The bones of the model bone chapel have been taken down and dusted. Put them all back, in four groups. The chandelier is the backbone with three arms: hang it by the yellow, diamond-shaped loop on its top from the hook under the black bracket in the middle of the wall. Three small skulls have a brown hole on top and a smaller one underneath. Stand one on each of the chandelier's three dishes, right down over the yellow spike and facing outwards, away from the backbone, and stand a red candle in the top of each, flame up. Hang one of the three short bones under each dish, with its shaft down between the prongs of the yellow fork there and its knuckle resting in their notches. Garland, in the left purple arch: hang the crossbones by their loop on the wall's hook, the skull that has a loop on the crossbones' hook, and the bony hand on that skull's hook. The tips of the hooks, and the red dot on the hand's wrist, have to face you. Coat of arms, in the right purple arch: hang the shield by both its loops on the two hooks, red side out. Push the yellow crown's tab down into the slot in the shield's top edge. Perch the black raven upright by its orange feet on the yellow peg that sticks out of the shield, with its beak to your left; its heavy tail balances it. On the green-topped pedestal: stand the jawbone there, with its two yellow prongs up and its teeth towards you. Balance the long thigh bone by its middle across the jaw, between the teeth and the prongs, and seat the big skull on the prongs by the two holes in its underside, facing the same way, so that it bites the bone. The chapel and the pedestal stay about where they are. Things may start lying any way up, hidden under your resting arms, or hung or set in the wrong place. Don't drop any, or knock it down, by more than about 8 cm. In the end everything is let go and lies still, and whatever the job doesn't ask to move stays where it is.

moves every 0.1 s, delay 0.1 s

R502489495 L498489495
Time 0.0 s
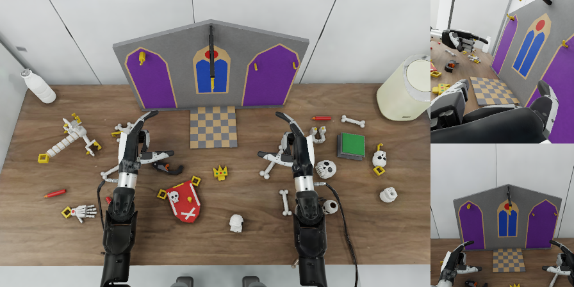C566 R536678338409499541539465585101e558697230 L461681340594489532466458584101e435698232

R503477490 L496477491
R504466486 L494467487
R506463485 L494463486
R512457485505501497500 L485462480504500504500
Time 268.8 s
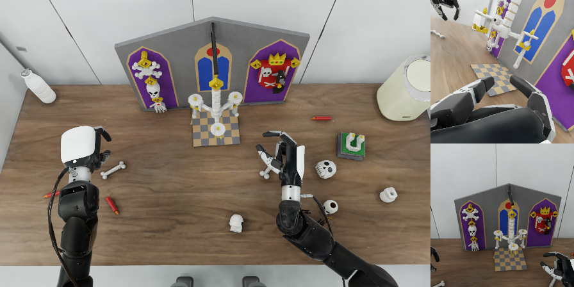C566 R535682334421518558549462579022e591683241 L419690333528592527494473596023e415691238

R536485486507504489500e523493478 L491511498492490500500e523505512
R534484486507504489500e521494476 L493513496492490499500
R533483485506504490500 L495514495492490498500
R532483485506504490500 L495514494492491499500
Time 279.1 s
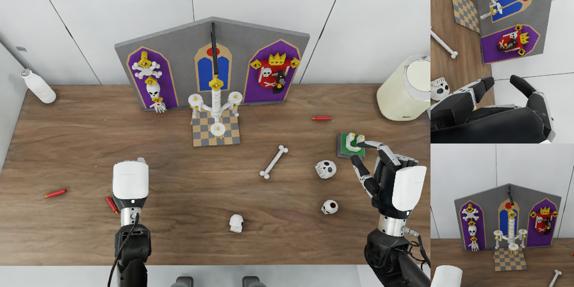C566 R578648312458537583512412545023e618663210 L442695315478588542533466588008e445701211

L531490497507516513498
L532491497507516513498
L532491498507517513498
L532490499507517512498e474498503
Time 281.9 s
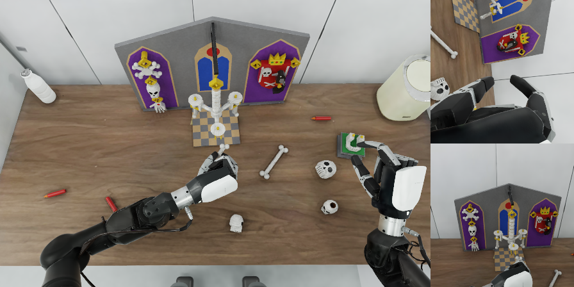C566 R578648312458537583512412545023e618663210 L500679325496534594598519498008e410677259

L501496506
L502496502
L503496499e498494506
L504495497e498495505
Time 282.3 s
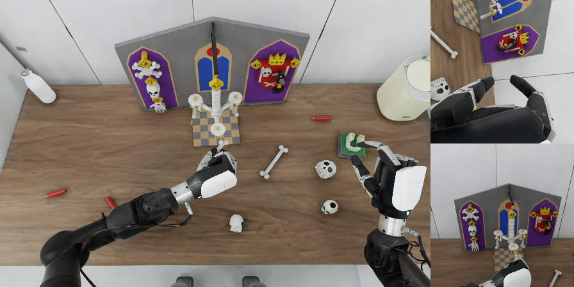C566 R578648312458537583512412545023e618663210 L500680327496534594598519498008e410676261

L503495498
L502496498
L502497498
L501497498
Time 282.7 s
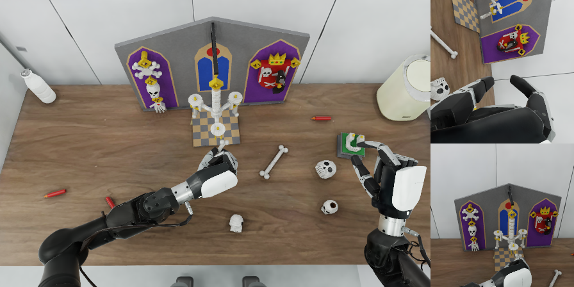C566 R578648312458537583512412545023e618663210 L500679327496533594598519497008e410675262

L501498498
hold
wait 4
L499500501500499496498
L498501501500499492498
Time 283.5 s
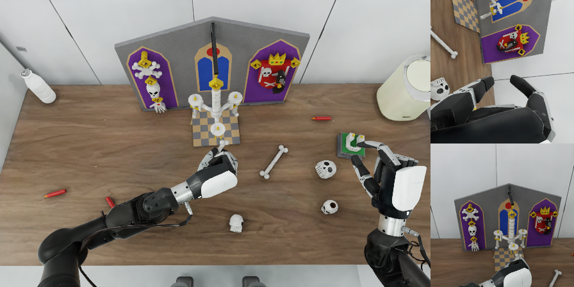C566 R578648312458537583512412545023e618663210 L500678327497533594598517497008e410675261

L497503501500499490498
L495506502500498490498
L496505502500498489498
L497504502500498489498
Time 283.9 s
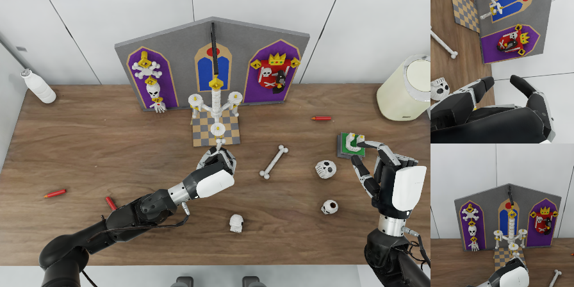C566 R578648312458537583512412545023e618663210 L498678328501532595600503498008e410678258

L498505502499498494498
L499505501
L500502500
hold
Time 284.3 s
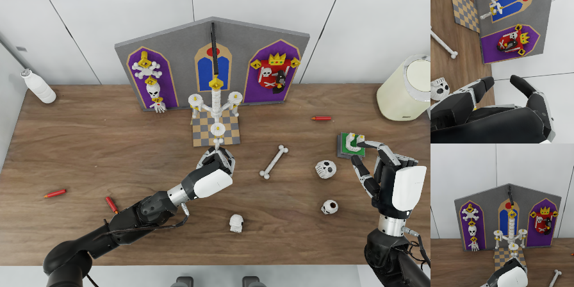C566 R578648312458537583512412545023e618663210 L498679328501533595600498500008e411680256

hold
L500500506501499502498
L499500511503497504498
L499500513502498503498
L500499513
L499499512e507502502
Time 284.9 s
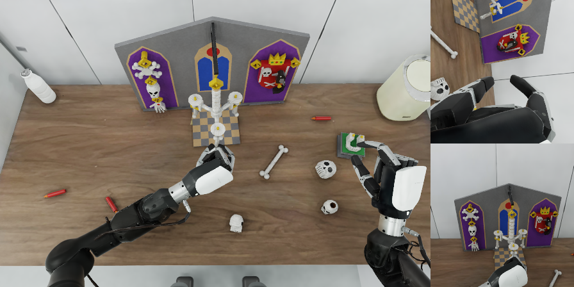C566 R578648312458537583512412545023e618663210 L497680332498531595600501502008e413680257

L499499511e507503500
L499499508
L500504505
L501506504
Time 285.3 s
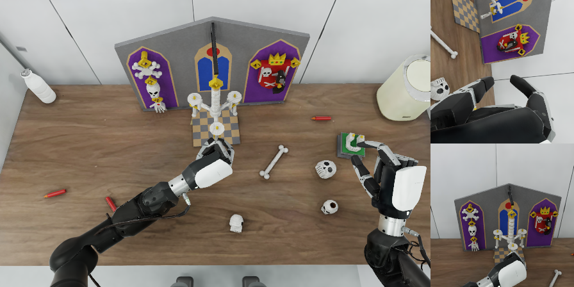C566 R578648312458537583512412545023e618663210 L497679335498531595600500502008e414681258

L501505503
L500505502502500500498
L500506501504500500498e507508493
L500507501e508509492
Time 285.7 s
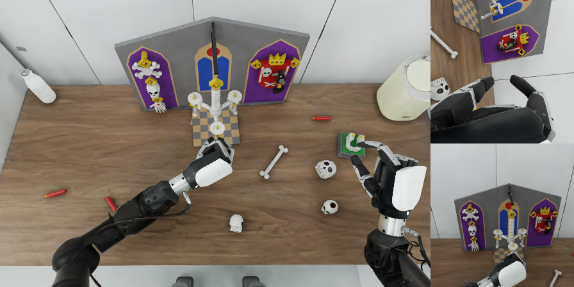C566 R578648312458537583512412545023e618663210 L497680336498527596600501502008e416681257

L500506501
L500503500
L500502499
L500502499
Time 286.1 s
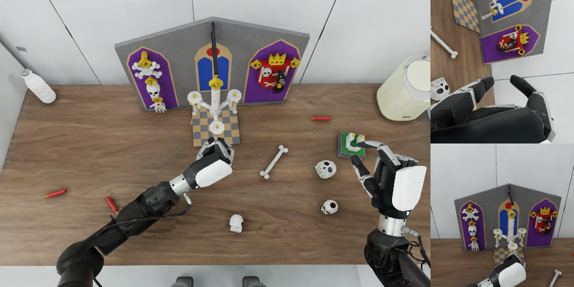C566 R578648312458537583512412545023e618663210 L497681336498527596600500503008e417683256

L500502499
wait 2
L500501500500500501540
L500501500500500501540
L500500500500500500539
L500499500500500500520
L500499500500500500511
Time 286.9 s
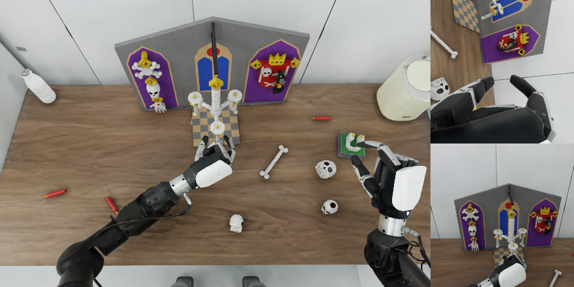C566 R578648312458537583512412545023e618663210 L497682336497527596600501502047e417683255

L500499500500500500505
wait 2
L498493493
L496487485
L494482477
